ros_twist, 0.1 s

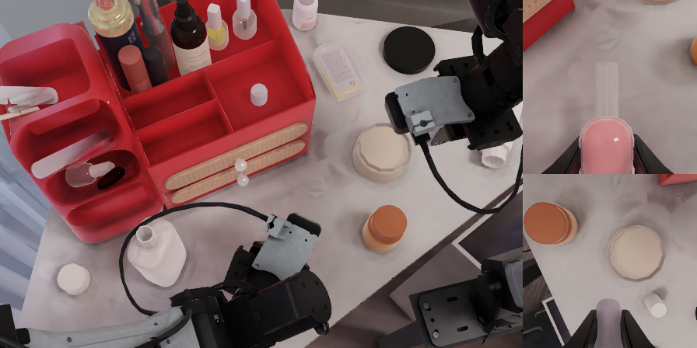R 199 -251 172, 3 26 -97, 100 7 5, 16. L 129 -50 42, 57 -45 -68, -64 -77 -2, 28. Camera -39 24 829, 34 -8 -94, -23 -97 0

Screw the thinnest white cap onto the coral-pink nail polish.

right_twist: {linear: {x: -0.009, y: 0.085, z: 0.127}, angular: {x: 0.29, y: -0.22, z: 0.56}}
right_gripper: {position: 0.000}
left_twist: {linear: {x: 0.058, y: -0.046, z: 0.136}, angular: {x: -0.24, y: -0.32, z: -0.59}}
left_gripper: {position: 0.000}
